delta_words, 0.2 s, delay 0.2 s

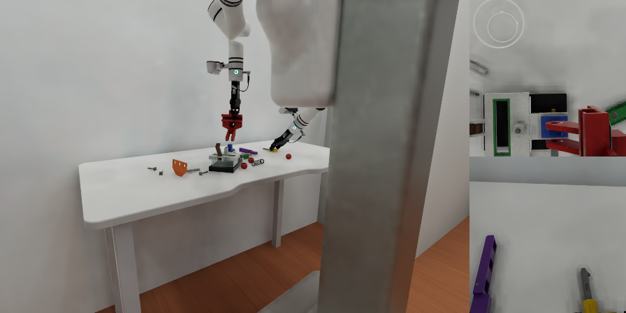R 205 248 1193, -46 71 54, 77 0 64, 41. L 2 80 996, -1 100 0, 26 0 97, 23. Camera 273, 0 24 97, 100 0 0

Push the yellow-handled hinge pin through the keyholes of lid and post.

R left 4 down 5 away 7 tipaway 0 open 1 L tipaway 0 close 13
